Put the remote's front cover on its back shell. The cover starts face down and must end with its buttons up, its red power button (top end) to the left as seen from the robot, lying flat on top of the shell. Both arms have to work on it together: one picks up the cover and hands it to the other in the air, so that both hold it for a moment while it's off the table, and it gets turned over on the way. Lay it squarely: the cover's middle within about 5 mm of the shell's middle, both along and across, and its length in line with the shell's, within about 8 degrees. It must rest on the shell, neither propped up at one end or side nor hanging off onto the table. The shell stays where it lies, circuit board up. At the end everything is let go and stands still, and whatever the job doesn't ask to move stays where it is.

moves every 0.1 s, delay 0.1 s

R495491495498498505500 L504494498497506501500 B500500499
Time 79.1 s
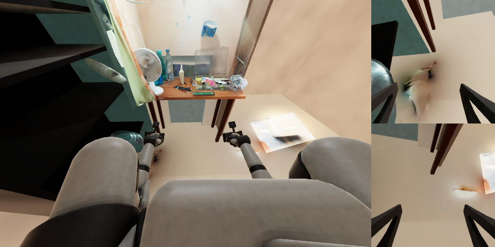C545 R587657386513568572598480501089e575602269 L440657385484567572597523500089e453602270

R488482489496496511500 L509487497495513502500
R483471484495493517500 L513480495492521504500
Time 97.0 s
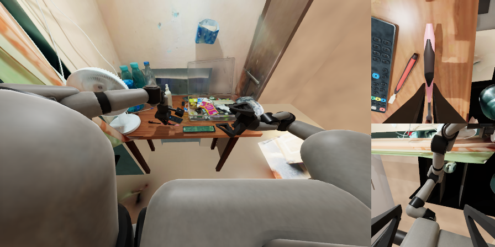C544 R534564328405470495470595499089e621558265 L470609364500600501484501401010e426532290

L504509498
L503505499
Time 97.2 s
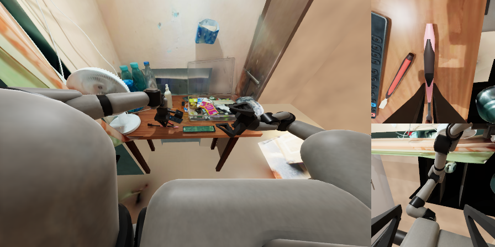C544 R534564328405470495470595499089e621558265 L469613363499600499489499401010e427534290

L502503500500500499514
L501502500500500499514
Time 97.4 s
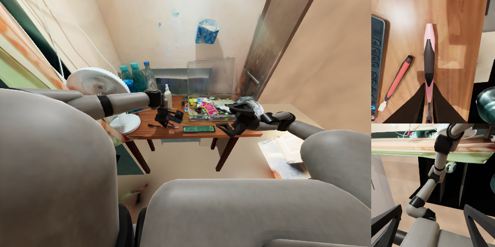C544 R534564328405470495470595499089e621558265 L469613363500600499489499401011e427534290

L502501500501500500512
L502500500
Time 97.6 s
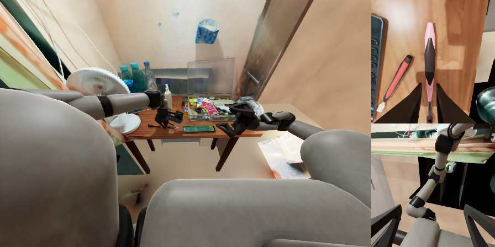C544 R534564328405470495470595499089e621558265 L469614363500600499489499401021e427534290

L502500500
L502500499
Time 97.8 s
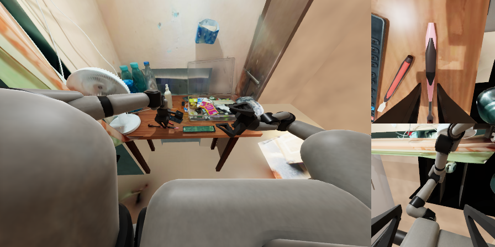C544 R534564328405470495470595499089e621558265 L469614363500600499489499401022e427534290

hold
hold
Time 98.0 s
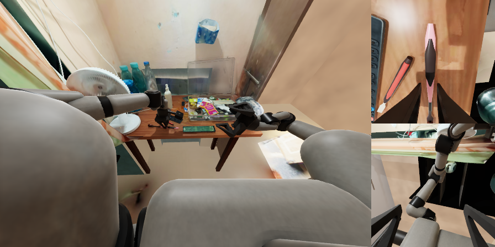C544 R534564328405470495470595499089e621558265 L469614363500600500488500401022e427534290

hold
hold
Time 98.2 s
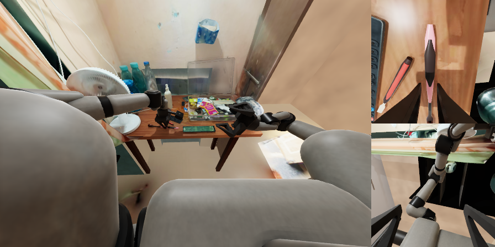C544 R534564328405470495470595499089e621558265 L469614363500600500488500401022e427534290

hold
L500492500
L500483500
L495480510500503501539
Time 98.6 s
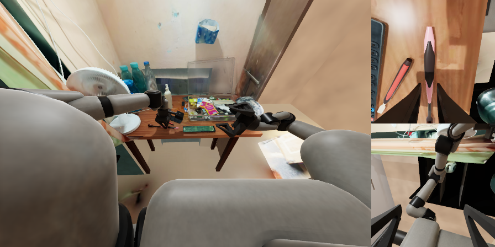C544 R534564328405470495470595499089e621558265 L470613362500600500488500401022e427534290

L488480521500506504539
L480483537502510507525
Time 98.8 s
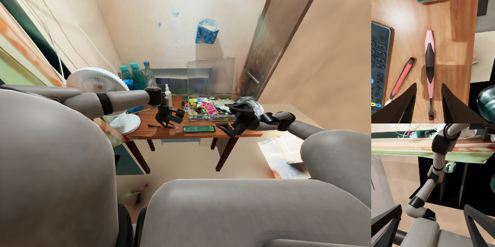C544 R534564328405470495470595499089e621558265 L469610364499600499485499401045e427532291

L482484545503514507506
L482490548502514507500
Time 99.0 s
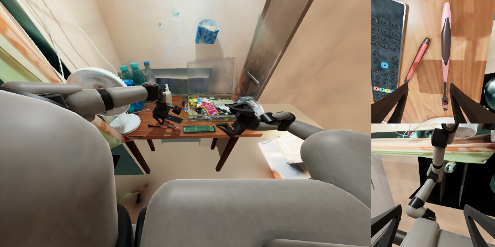C544 R534564328405470495470595499089e621558265 L465607372494600501477500403059e429532293

L480496547502514508500
L484504541501512507500
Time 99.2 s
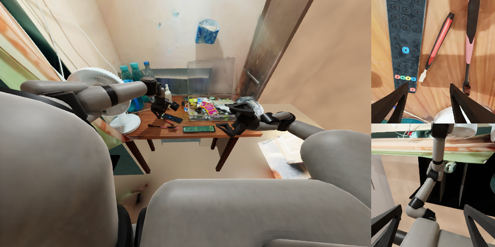C544 R534564328405470495470595499089e621558265 L461606380490599504470501404059e432533296

L488509535500511506500
L494516520499507504500
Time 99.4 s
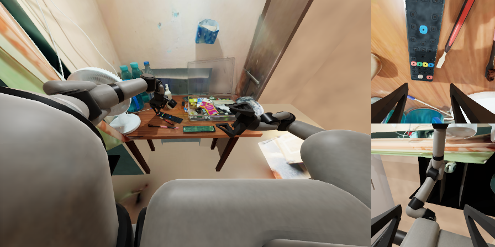C544 R534564328405470495470595499089e621558265 L456605391484598508460501408059e438535301

L498519509499504502500
L501511504
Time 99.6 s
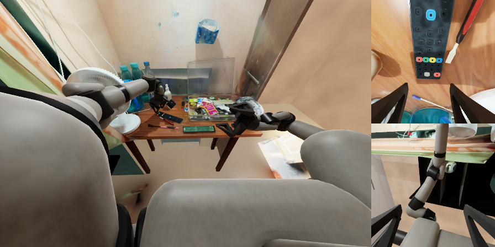C544 R534564328405470495470595499089e621558265 L454607395482598508458500409059e442537304

L500504502
L498499501
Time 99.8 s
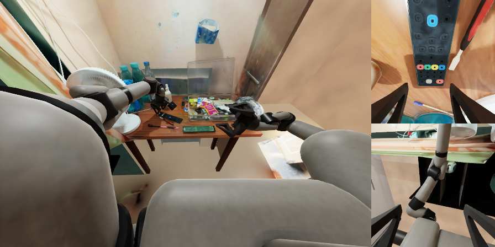C544 R534564328405470495470595499089e621558265 L456610395482598508456499410059e443539305

L498499501
L498500501
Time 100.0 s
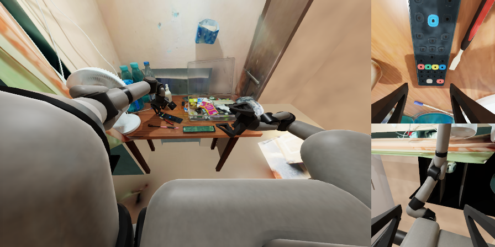C544 R534564328405470495470595499089e621558265 L456610395482598508456499410059e443539305

hold
hold
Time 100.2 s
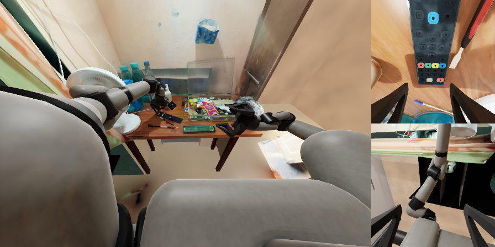C544 R534564328405470495470595499089e621558265 L455610396482598508456499410059e443539305

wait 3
L500503498
L500505497500501500500
L499506496
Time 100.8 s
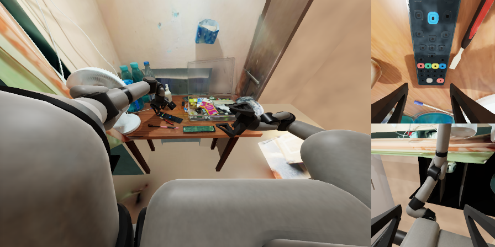C544 R534564328405470495470595499089e621558265 L455610396482598508455499411059e443539305

L500507497
L498509498
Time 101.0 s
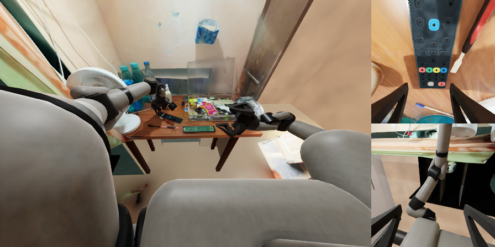C544 R534564328405470495470595499089e621558265 L457611395483598509454500411059e443539305

L497508499
L497507499
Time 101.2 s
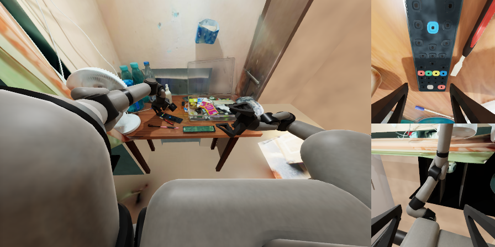C544 R534564328405470495470595499089e621558265 L456613395482598509454500411059e443540305

L498506499
L500505499
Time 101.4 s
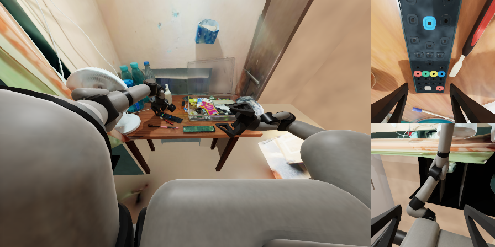C544 R534564328405470495470595499089e621558265 L455614395482598509455500411059e443540305

L500505500
L499505500
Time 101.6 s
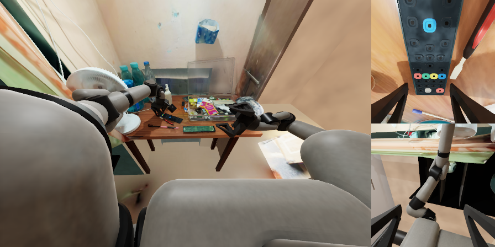C544 R534564328405470495470595499089e621558265 L455614395482598509454500411059e443541305

L499505499
L500505499
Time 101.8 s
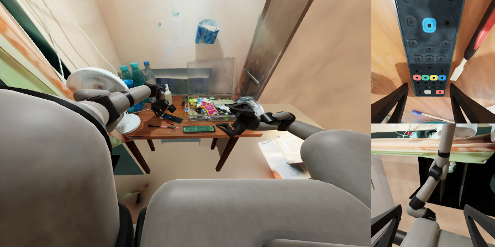C544 R534564328405470495470595499089e621558265 L455615395482598509455499411059e443541305

L500500500
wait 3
L500501499500500500473
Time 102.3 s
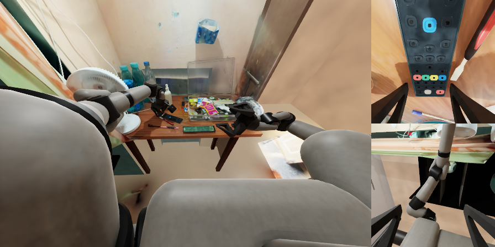C544 R534564328405470495470595499089e621558265 L455615395482598509454500411059e443541305

L500500500500500500473
L500500500500500500484
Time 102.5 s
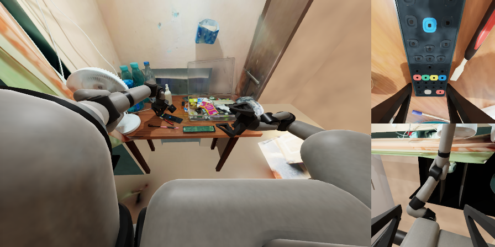C544 R534564328405470495470595499089e621558265 L455615395482598509454500411045e443541305

L500500500500500500492
L500500500500500500492
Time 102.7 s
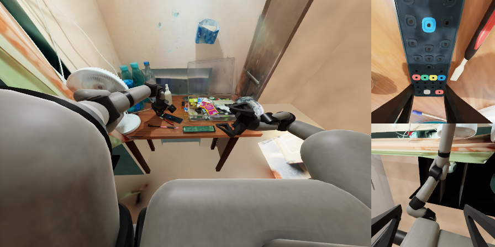C544 R534564328405470495470595499089e621558265 L455615395482598509454500411041e443541305

L500500500500500500492
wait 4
R499500502500500500472 L500493500
R499500504500500500472 L500486500
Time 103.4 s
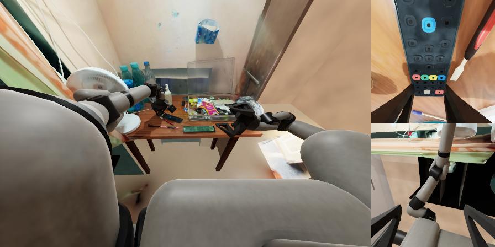C544 R534564328405469495470595499083e621558265 L455615395482598509455500411041e443541305

R497500506500500500484 L505475497502502497490
R497501508e498490510 L510465494503504495490
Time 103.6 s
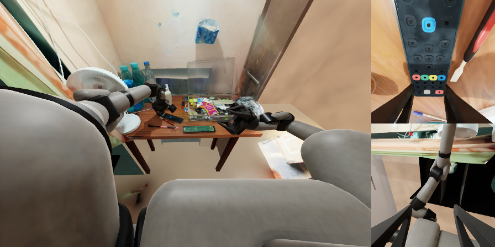C544 R534564328405469495469595498060e620559265 L456615395483598509454500411041e443541305

R496500507e498486512 L516453489507507491490
R497497509 L523449485510510487490
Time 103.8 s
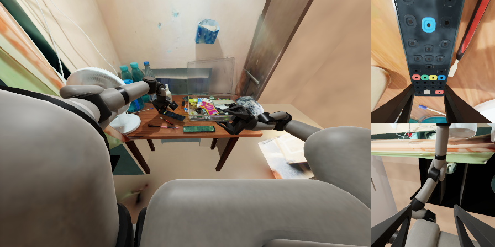C544 R533565329405469495469595497060e620558267 L461607393490599512449505414041e439537302

R498496510 L529452481512513484490
R496499508 L529456480512513484490
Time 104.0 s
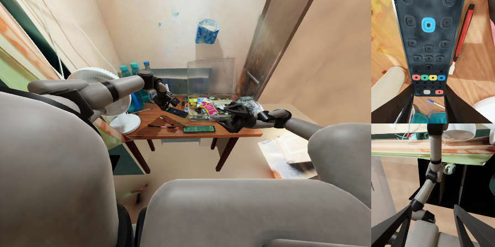C544 R532564332405470495470595499060e619556269 L468597390502598520444518419041e433532296

R496502508e496491511 L532464477512514483490
R496501508e496487512 L534467477512515483490
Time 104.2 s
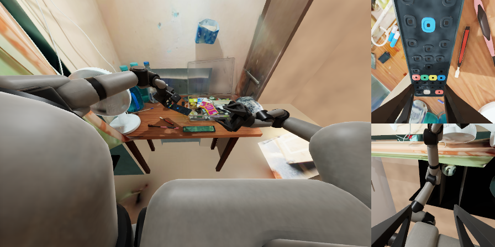C544 R532565333405469495469595498060e619556270 L475588386516595528439532427041e428529291

R497496509 L534471477512515482490
R496494510 L534473478512514482490
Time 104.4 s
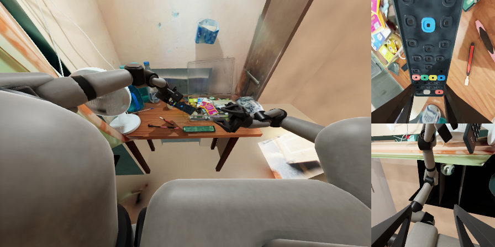C544 R531566334405470495470596498060e618554272 L483582381531589534437546438041e424527287

R495499508 L534476478511514482490
R496501508e495495510 L535477478511515482490
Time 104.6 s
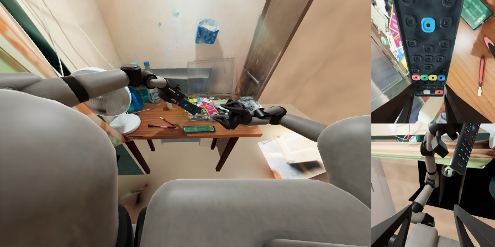C544 R530564336405470495470595499060e617554274 L491577377546581537438559449041e422526284

R496500508e495491511 L536479479511515482490
R496497508 L536482479512515482490
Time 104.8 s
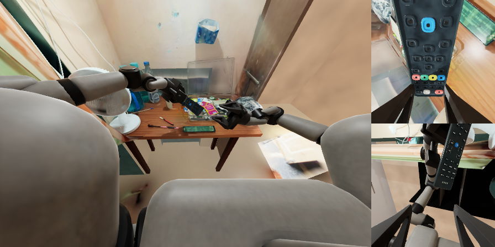C544 R530565337405470495470595497060e616554275 L498572373560571537442571460041e420527282

R496496509 L536485480512515482490
R495500508 L536486479512515482490
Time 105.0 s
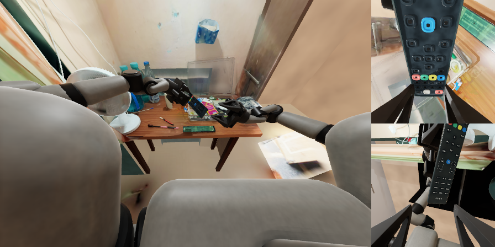C544 R529564339405470495470595499060e616553276 L504569370570562537446579470041e420528282

R496501507 L533490482510513484490
R496501506e495492509 L533491482509513485490
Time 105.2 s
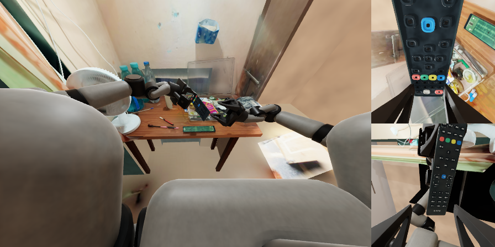C544 R529564341405469496469595499060e615554278 L512566366582547534456589484041e420533283

R497501503e496489508 L524494488507510489490
R498498503 L518496491505507492490
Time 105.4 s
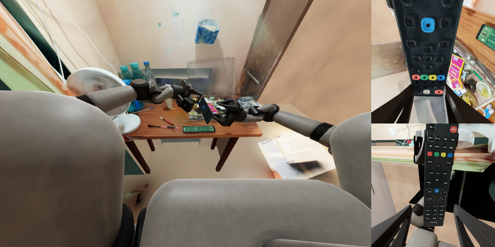C544 R528565341405470495470595498060e614553279 L518565363588537530464593493041e420537284

R499496504 L509497495503504496490e502513503
R499498502 L504498498e500508501
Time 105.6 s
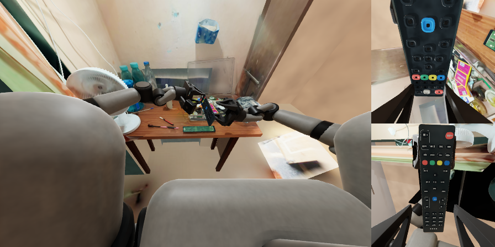C544 R528565342405470495470595498060e614552280 L520564362591531527468595497041e421539286

L501499498
L502501497
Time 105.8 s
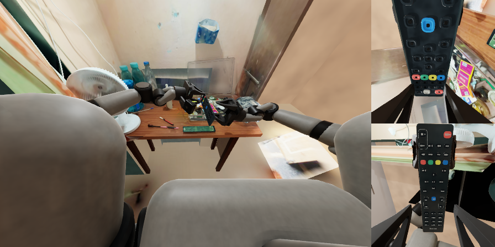C544 R528565342405470495470595498060e614552280 L520563362591530527470595498041e421541286

L502501497
L501501497
L501500498
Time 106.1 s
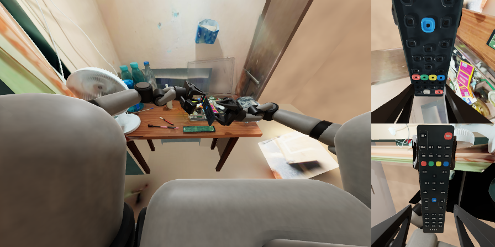C544 R528565342405470495470595498060e614552280 L521564362591530527469595498041e421541286

hold
hold
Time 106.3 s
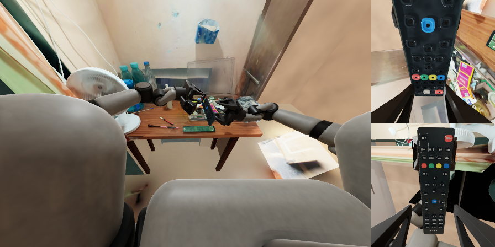C544 R528565342405470495470595499060e614552280 L521564361592530526469595498041e421541286

hold
R494499500
R489498500500499500500
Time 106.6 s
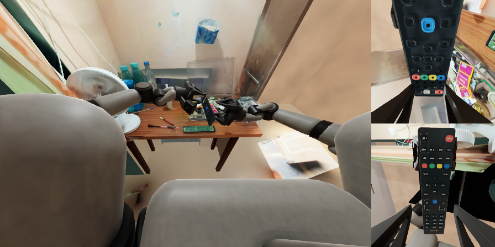C544 R527565343405469495469595499060e613552280 L521564361591531526469595498041e421541286

R487498499
R489498499
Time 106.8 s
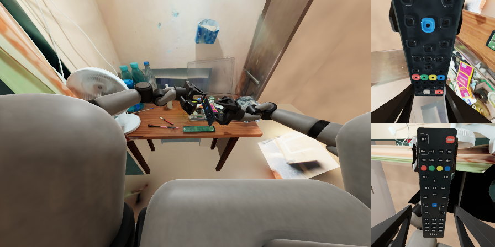C544 R525564343405469494469595499060e613552281 L521564361591531526469595498041e421541286

R491500499e497491505
R491500498e497489505
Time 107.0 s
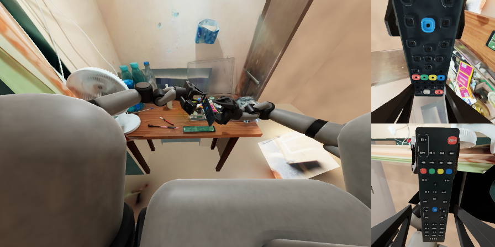C544 R523564343405469494469595499060e612551282 L521564361591531526469595498041e421541286

R495497500499499500500
R496496501
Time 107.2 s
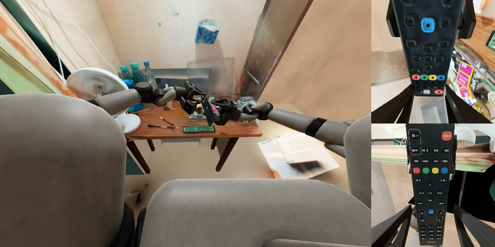C544 R522564342405470494470595498060e612550283 L521564361591531526469595498041e421541286

R494499499
R495501497499499500472
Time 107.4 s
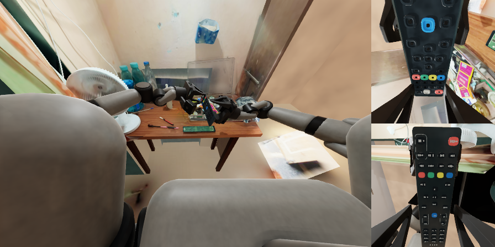C544 R521563343405469494469595499060e612549283 L521564361591531526469595498041e421541286

R497501498500500500472e499495501
R499502499500500499484e500494501
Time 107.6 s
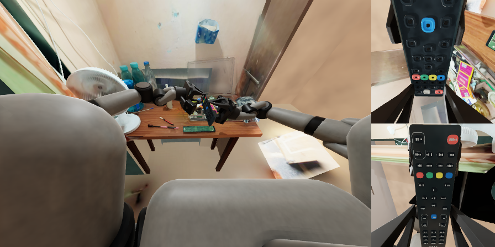C544 R521563343405469494469595498049e611549284 L521564361591531526469595498041e421541286

R499499499500500500492
R499500499500500500492
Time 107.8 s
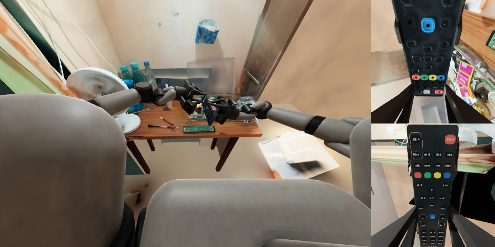C544 R520563343405469494469595498041e611548284 L521563361591531526469595498041e421541286

R499500499500500500492
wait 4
L500500501500500500515
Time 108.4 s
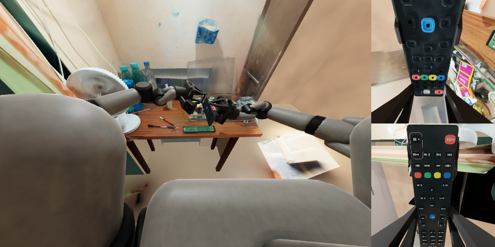C544 R520563343405469495469595498041e611548284 L521563361591531526469595498041e421541286

L500500501500500500515
L500500500500500500512
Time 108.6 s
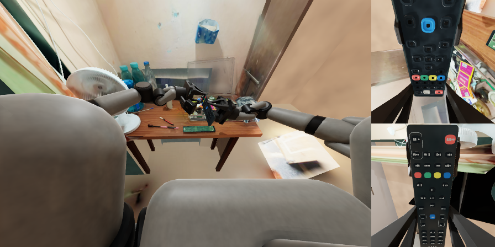C544 R520563343405469495469595498041e611548284 L521563361591531526469595498048e421541286

hold
hold
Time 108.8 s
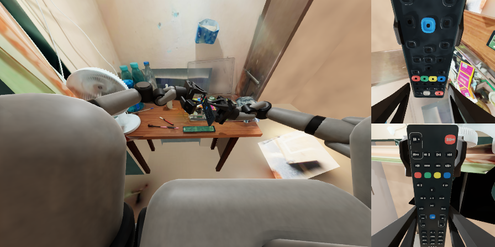C544 R520563343405469495469595498041e611548284 L521563361592531526469595499054e421541286

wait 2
L491497497
L482494495
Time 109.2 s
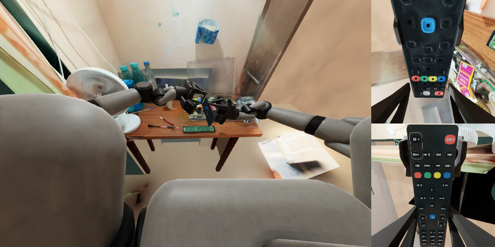C544 R520563343405469495469595498041e611548284 L521563361592531526469595499054e421541286

R501502499504496496490 L478491491499500504500
R501503499508492492490 L479488490500499508500
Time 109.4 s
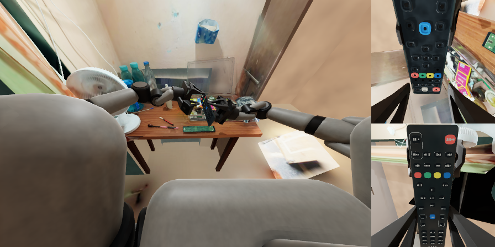C544 R520564342405470493470595498041e611548284 L517563360591532525468595498054e419539283

R501502501513489488490e490495516 L477484482501500514500
R500500501516486486490e487494519 L472483478501500516500
